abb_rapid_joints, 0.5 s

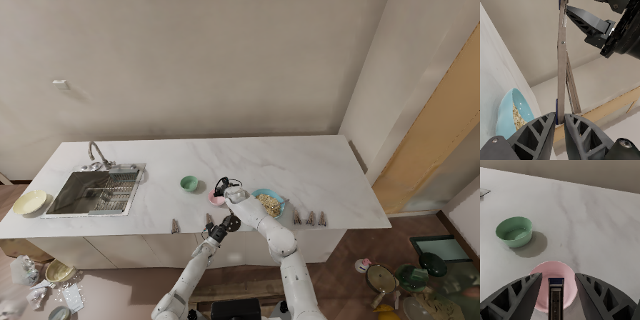R joints -3 -89 -10 -34 103 25 -13, 741 46 209, 75 30 -59, 36 -93 -1, 31. L joints 57 -75 -46 -50 -98 2 -40, 599 0 124, 75 -63 23, -41 -15 90, 7. Camera -65 -10 1250, 69 -4 -72, -8 -100 -2
T_ROB_R: MoveAbsJ [-3.3,-88.5,-9.7,-33.7,102.9,24.8,-13.0], vmax, fine, tool0;
T_ROB_R: g_MoveTo 30.9;
T_ROB_L: MoveAbsJ [57.2,-74.9,-46.1,-50.0,-98.5,2.4,-39.9], vmax, fine, tool0;
T_ROB_L: g_MoveTo 7.3;

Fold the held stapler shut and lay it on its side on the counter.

T_ROB_R: MoveAbsJ [-2.0,-87.4,-8.9,-36.3,104.2,27.3,-15.3], vmax, fine, tool0;
T_ROB_R: g_MoveTo 8.9;
T_ROB_L: MoveAbsJ [57.2,-75.0,-46.0,-50.0,-98.5,2.4,-40.0], vmax, fine, tool0;
T_ROB_L: g_MoveTo 0.0;
